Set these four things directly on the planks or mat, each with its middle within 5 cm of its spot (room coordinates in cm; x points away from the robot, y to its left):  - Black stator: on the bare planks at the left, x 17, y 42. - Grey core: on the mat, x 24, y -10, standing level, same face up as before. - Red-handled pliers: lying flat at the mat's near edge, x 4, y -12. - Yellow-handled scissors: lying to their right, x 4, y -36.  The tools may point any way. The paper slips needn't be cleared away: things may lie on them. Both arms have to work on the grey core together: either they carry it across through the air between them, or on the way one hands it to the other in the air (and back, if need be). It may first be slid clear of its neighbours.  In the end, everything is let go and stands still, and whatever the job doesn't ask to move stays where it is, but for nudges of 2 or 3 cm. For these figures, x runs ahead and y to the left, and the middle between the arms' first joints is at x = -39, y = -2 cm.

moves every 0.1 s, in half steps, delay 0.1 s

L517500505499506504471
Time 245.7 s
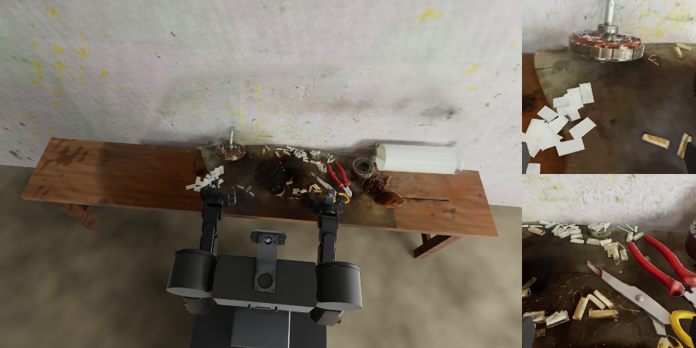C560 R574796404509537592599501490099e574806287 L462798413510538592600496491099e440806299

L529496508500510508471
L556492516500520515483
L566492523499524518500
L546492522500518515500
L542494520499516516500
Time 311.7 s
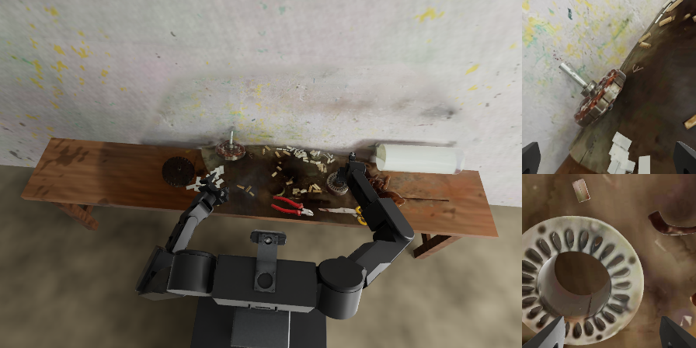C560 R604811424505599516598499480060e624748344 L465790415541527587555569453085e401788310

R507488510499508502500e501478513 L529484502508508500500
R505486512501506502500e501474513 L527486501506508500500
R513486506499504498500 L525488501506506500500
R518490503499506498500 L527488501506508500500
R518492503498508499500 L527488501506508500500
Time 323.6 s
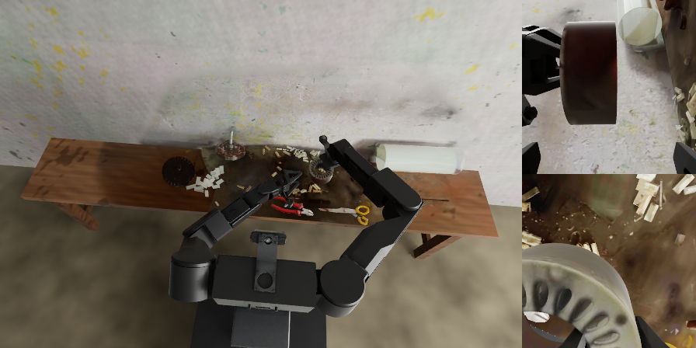C560 R578785429496599513591498542028e620718358 L548789419590500543500600499085e439786356

R477442522511496505490
R475442522513496506490
R474442524513496506490
R475442522511496505490
R475444522511496505490
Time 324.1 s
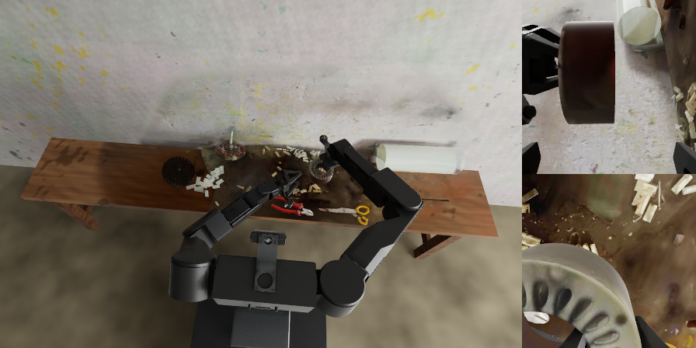C560 R578785429496599513591498541028e620718358 L548789419590500543500600499085e439786356

R475442522511496505490
R474442524513496506490
R474442524513496506490
R470444525511496505490 L504490501
R463444527511496505490 L508480502
R458446530511494505490 L518472511
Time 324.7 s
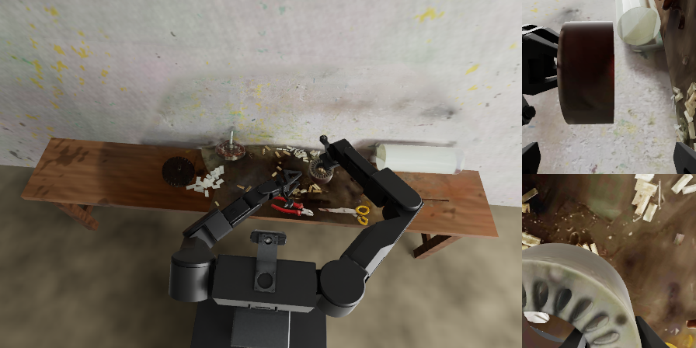C560 R578785430496599513591498541028e619718358 L548789419590502543499600498085e441786357

R454446530513494506490 L528466518
R460448532511496505490 L535476525
R464448531511498505490e481464515 L530496532
R466450532511498505490e481462515 L521512529
R468444532512496501490 L516512525
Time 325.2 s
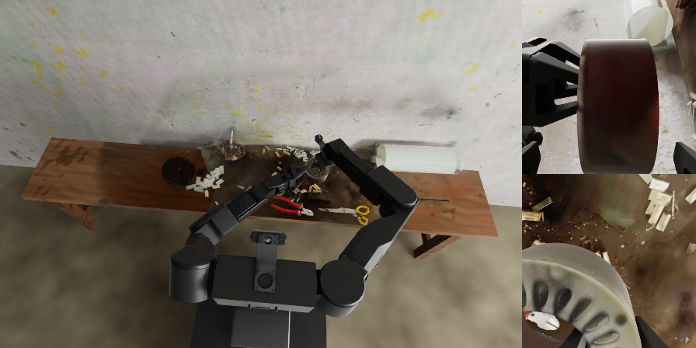C560 R573787430495599513591499542028e616717361 L556785424590500543500600500085e446784361

R466438538513498504490 L502506515499498502460
R464440538513498506490 L490502512500498500460
R464440538513498506490 L483502510500500500460
R465442536511498505490 L478502512500500500460
R463444535511498505490 L478496510500500500460
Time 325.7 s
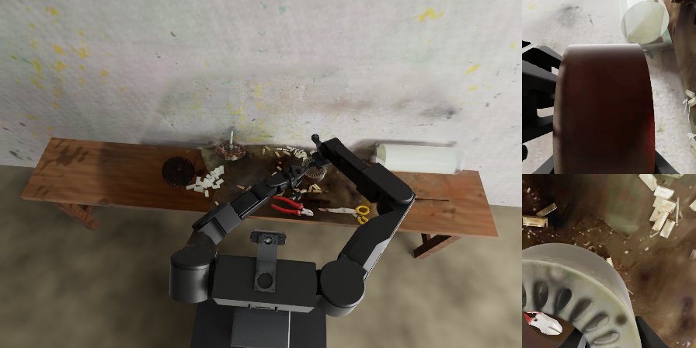C560 R570787432495599513591499542028e613716363 L556787426590501543500600499044e448783362

R458444536511498505490 L476498512502500501460
R461446535511498505490e479468515 L476498510502500501460
R461446535511498505490e479466515 L476498510
R476460524510498503490 L486470506506500495490
R490476514506498502490 L494442505509500490490
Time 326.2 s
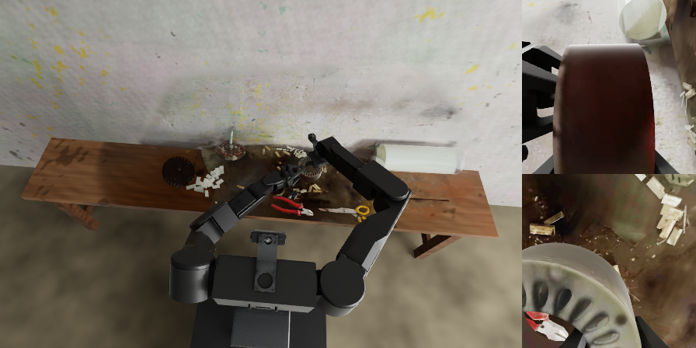C560 R566788434495599513591499542028e611716365 L552788428590501543499600499044e446782362

R501494502502498501490 L501418502513502485490
R512512495498498499490 L507394498518504482490
R503512497498498501532 L497398503515504484490
R498510501498502499532 L492402506515504484490
R492506506500502500529 L487402509517502484490
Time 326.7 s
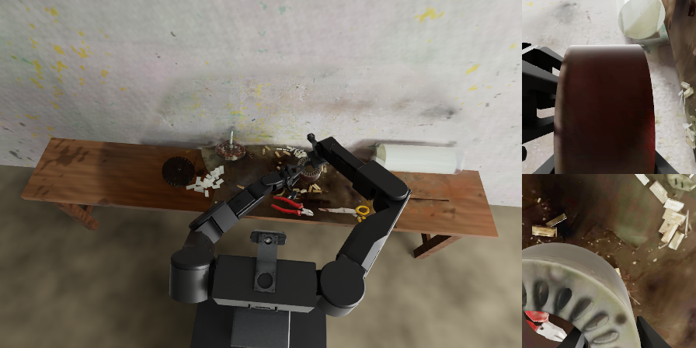C560 R567788434494599514590499543050e610716365 L551789428591503542498600498044e445782362

R484508506500500500510 L488394513518502480490
R476492505 L493390510519504478490
R470478504501498502500 L492390512519502478490
R471460506 L489394518518500480490
R469444508505496504500 L484396520516500482490
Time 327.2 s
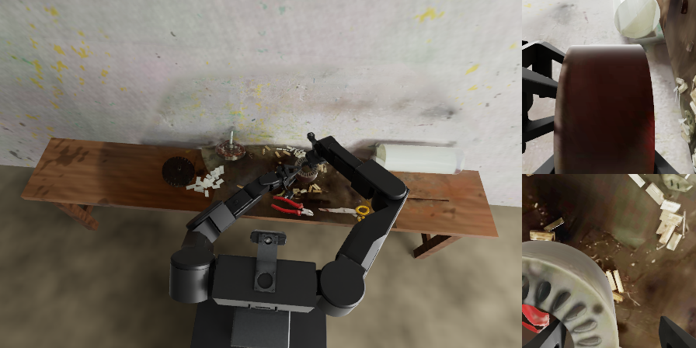C560 R566787435495599514591499541059e609715366 L548790428591502541498600499044e442782362

R460452509507494504500 L483396522516500482490
R453470503505494506500 L483394522518500480490
R447502495503492505500e482494511 L485392523518500480490
R448518493503492503500e482502513 L485390523518500480490
R455534491502492501500 L485390523518500480490
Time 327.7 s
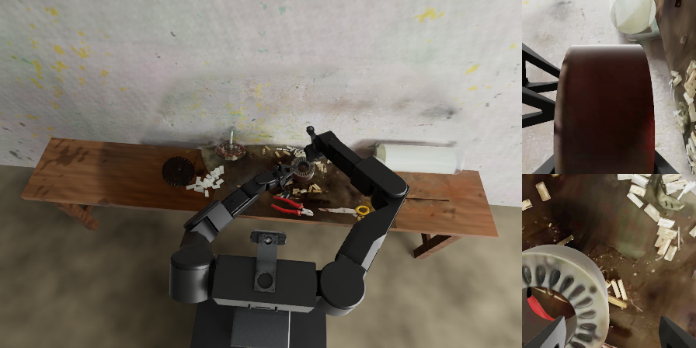C560 R562782438493598519592499539059e608714367 L545791430591503541497600498044e440781362

R456542494503492503500 L485388523518500480490
R460558488501494502500 L485388525518500480490
R464566488 L485386525518500480490
R465558490499494502492 L485388525518498480490
R469552493501496502492 L486386525518498480490
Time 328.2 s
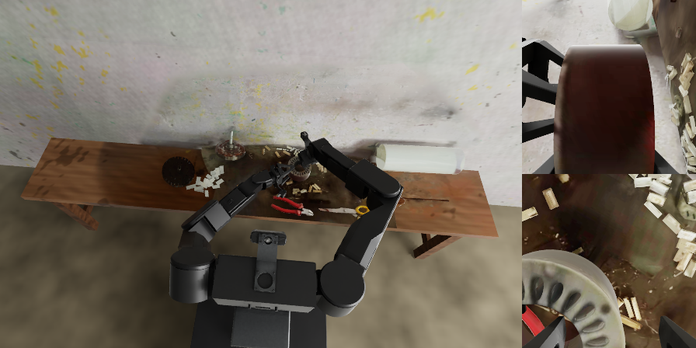C560 R556792438490597522591500541057e605718369 L541792431591504541497600498044e438781362

R478534498500498500485 L486386525521500479490
R479520500499498498491 L486388525521500479490
R476512505499498498487 L484386527520500481490
R476512504498498499492e483516508 L482388528518500480490
R478512504498498499488e485518508 L482388528518498480490
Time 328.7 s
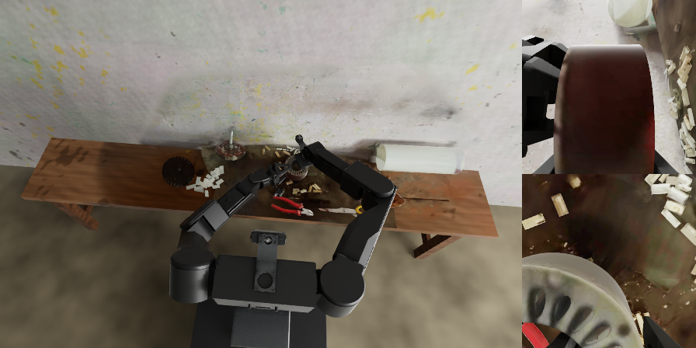C560 R551796439490597523590499543034e602722371 L538793432591503540497600498044e437781362

R480512503498500501493 L481386530520498481490
R482510505498500499468 L481384530520498481490
R480510505500500500469 L478384531520498481490
R481500507500500500469 L479396529518498482490
R485490510502500501490 L482404528515498484490
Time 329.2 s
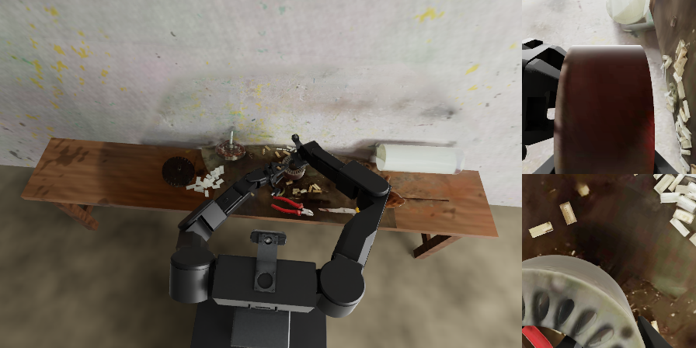C560 R548797441489597523591500542031e599723372 L535794433591503541497600498044e435780362

R486482513 L484410527515496485490
R488478513 L485416525515496485490
R487474515503500503490 L485420523514498487490
R486470519505500504490 L483426522512498487490
R486464521508500502490 L485430523512498489490
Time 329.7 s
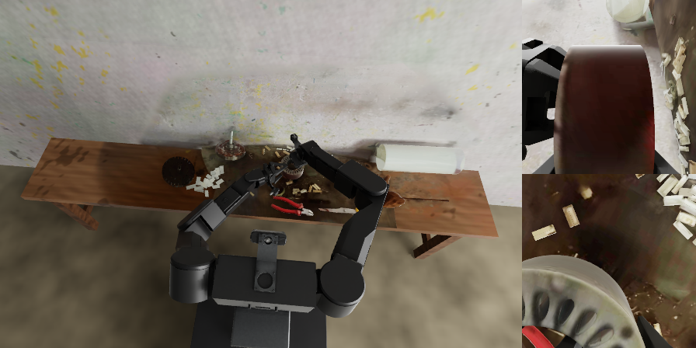C560 R548797441490597523591500542031e598723373 L534794434591503541498600497044e435780362

R485460523508500502490 L483434522512496489490
R485458523507498504490 L484436520512496489490
R485458523507498504490 L486436519512498489490
R488458521507500504490 L486438519511498491490
R488458521507500504490 L486438519511498491490
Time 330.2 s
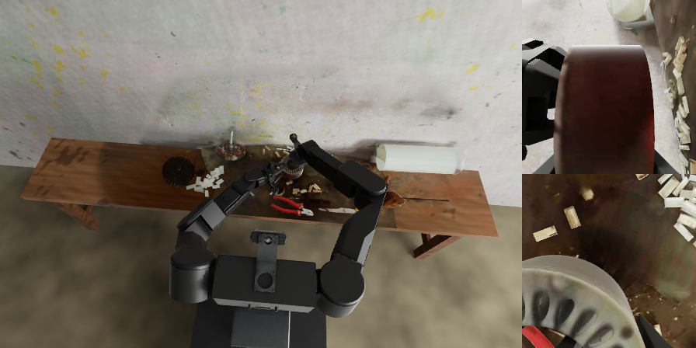C560 R547797441490597523590500543031e597723373 L534794434591503541498600498044e434780362

R488460521508500502490 L486438519511496491490
R490458522508500502490 L486436519511496491490
R488458521507500504490 L487438517511498491490
R488460521507500504490 L487438517511498491490
R488460521507500504490 L487438517511498491490
R488448526509500505490 L493466510509498492490
R489436530511500505490 L498494501506496495490
R489434530511502505490 L502510499502496499490
R494440529511502505490 L499514496498498499540
R494444529509502505490 L495516494498498499540
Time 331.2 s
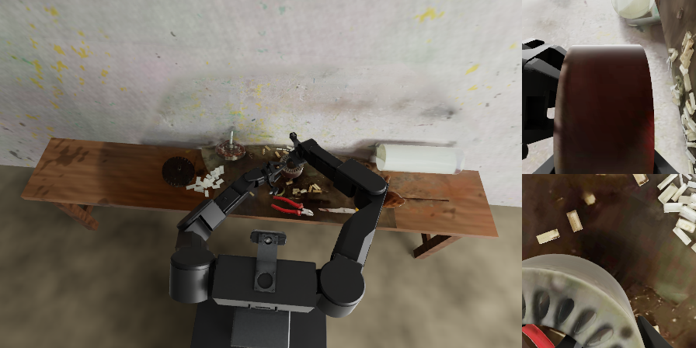C560 R547795442489597523590500543031e597723373 L533793435591500542500600501046e434780362

R497444530509502505490 L494518492498498501539
R497442530511500505490 L494520492495500503518
R494442529511500505490 L478520483
R494442529511500505490 L464520475
R497442530511500505490 L437522465
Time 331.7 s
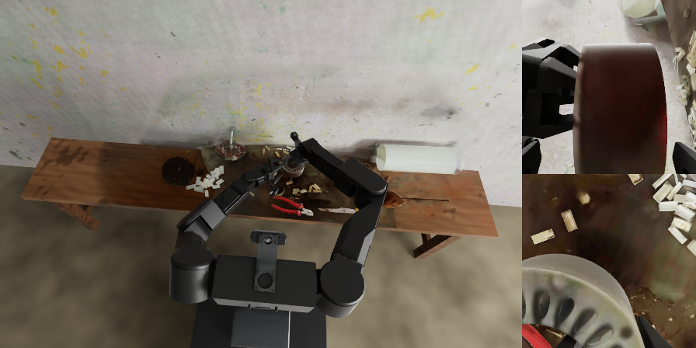C560 R548795443490597523590499543031e597723373 L532790434591498542501600503084e432780360

R497442530511500505490 L420530460493498502500
R498440529511502505490 L430528461495498503500
R496448534511506505490 L436512461
R497454539511510505490 L437498459
R495458540511512505490 L433494460
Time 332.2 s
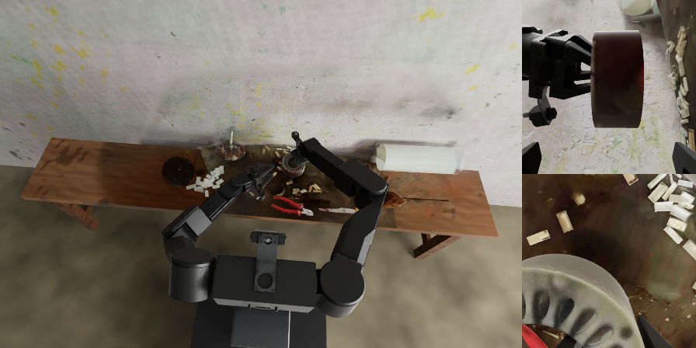C560 R551796445491597524592499540031e597723373 L517789427591498542501600502084e418779353

R491472545510518507490 L430496461495500503500
R479484550510524507490 L436494456493500502500
R472480548510520507490 L447494462
R476484554510522509490 L455498468
R484488562510530509490 L462502472
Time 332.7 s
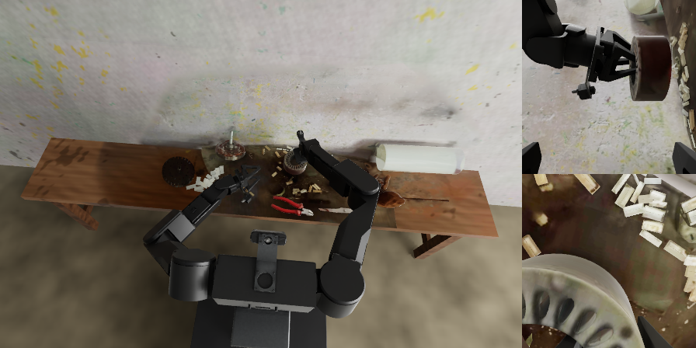C560 R553803450496596526598498522031e591728375 L503783421591498542501600502084e405776347

R493500569510534507490 L473512478
R495506561511532505490 L484522483494500505500
R492510550509522505490e445526511 L495524488493500502500
R486510542507514506490 L495524488493500502500
R484508533507508506490 L495526488493500502500
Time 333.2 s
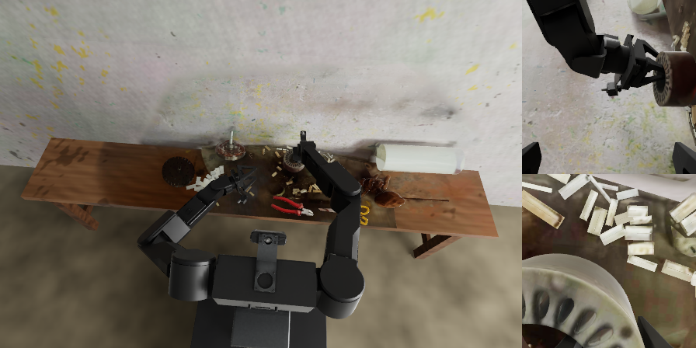C560 R555816458502596528600498500031e579737378 L500782420590498543501600502084e402774345

R483502530509502505490 L495524490493500502500
R483494522507500504490 L495524490493500502500
R483486516503502503490 L495524490493500502500
R479480515 L495524490493500502500
R476474518505498504490 L495526490493500502500
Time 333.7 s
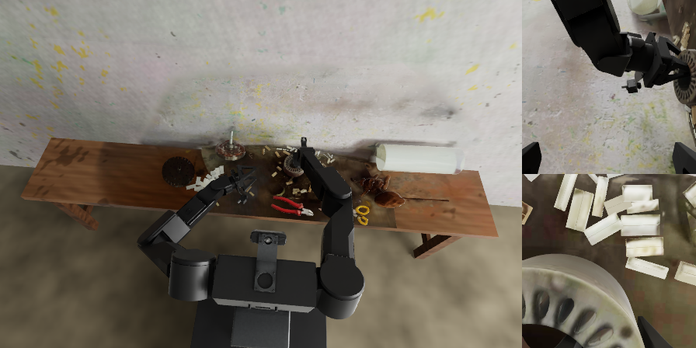C560 R556824456503596527600498497031e574742377 L500782420591498542501600502084e402774345

R475480516505496506490 L494520492
R476484512503498503490 L495512496
R477490508 L494510498
R476494505 L494510498
R477498502501496504490 L494510498
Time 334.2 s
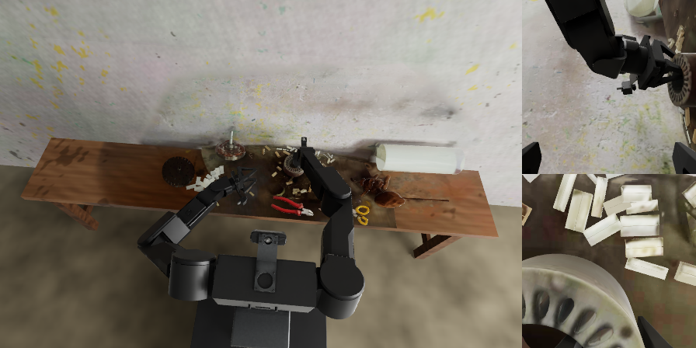C560 R556824456503596527600498497031e574742377 L500783419591499542501600500084e402774344

R475502501 L494510498
R477502502 L494510498
R479498502 L497510497
R479498502 L499506498
R479498502
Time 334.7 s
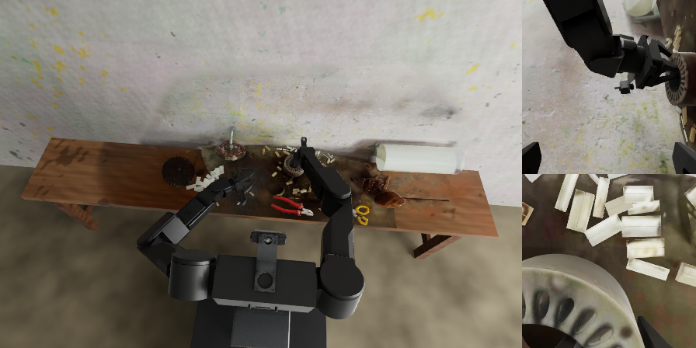C560 R556825457502596527600498498031e574742377 L500784419591500542500600500084e402774344

R479498502
R479498502
R479498502
R479498502
R481498501
R481498501
R481498501501498502525
R481498501501498502525
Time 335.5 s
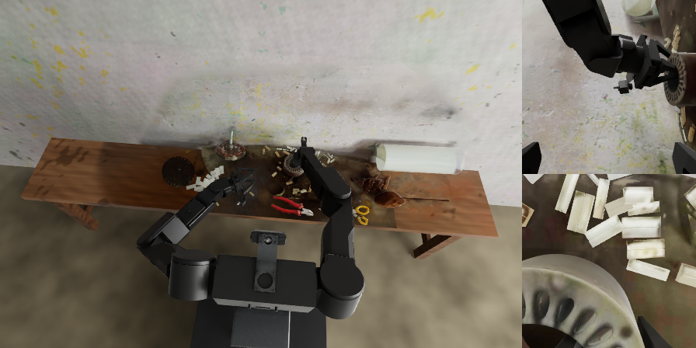C560 R556825457502596528600499497032e574742377 L500784419591500542500600499084e402774344

R482498499499498502523
R488500497498498499506
R493500496
R497500497
R495500496
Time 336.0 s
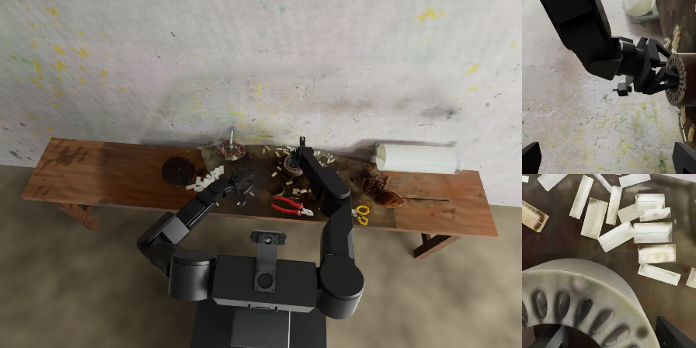C560 R554824458501596529600499497055e574742377 L500784419591500542500600499084e402774344

R499484496
R504466495
R506434493
R520402497
R520390489
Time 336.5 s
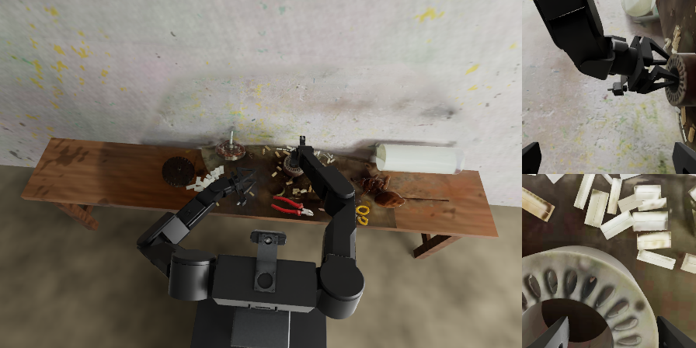C560 R555816456502596527600499496055e580739377 L500784419591500542500600499084e402774344

R514400475
R503430470499492502500
R500450473499492502500
R499472483e526496491
R503484490e517502492
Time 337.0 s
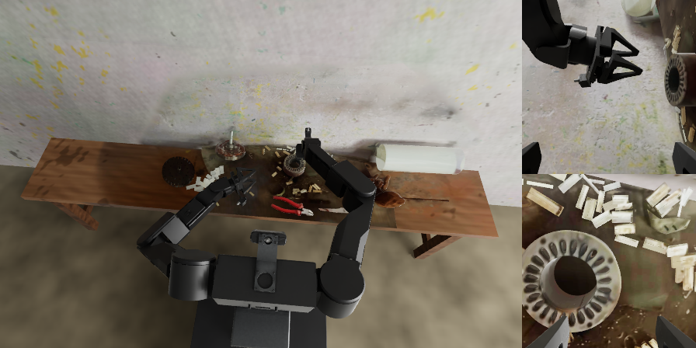C560 R557800452501596528600500499055e592731375 L500784419591500542500600499084e402774344

R506496495
R507506490
R510508488
R510508488
R510508488
R510508488
R510508488
R509506492
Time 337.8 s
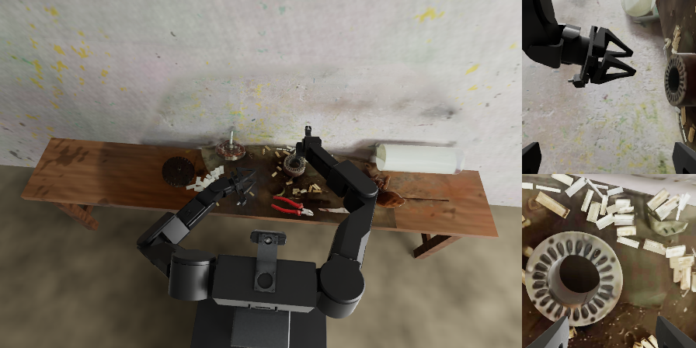C560 R557798452500596529600500499055e593730374 L500784419591500542500600499084e402774344

R503504497
hold
hold
hold
hold
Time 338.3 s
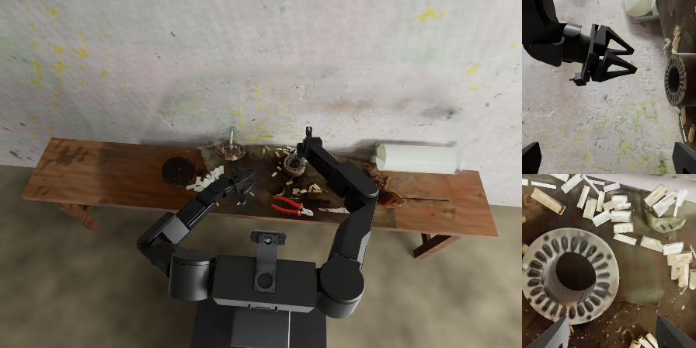C560 R558799452500596529600500499055e593731374 L500784419591500542500600499084e402774344

hold
hold
hold
hold
hold
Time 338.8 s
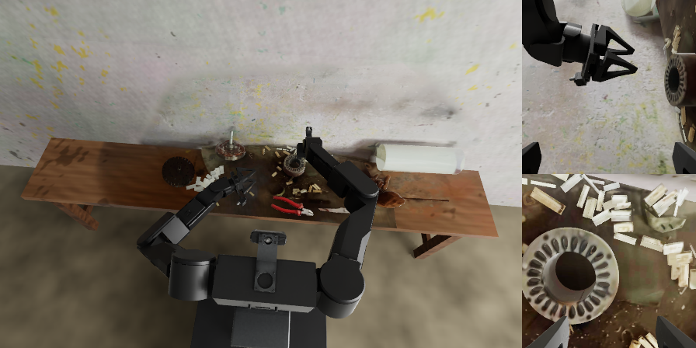C560 R558799452501596528600500499055e593731374 L500784419591500542500600499084e402774344

hold
hold
hold
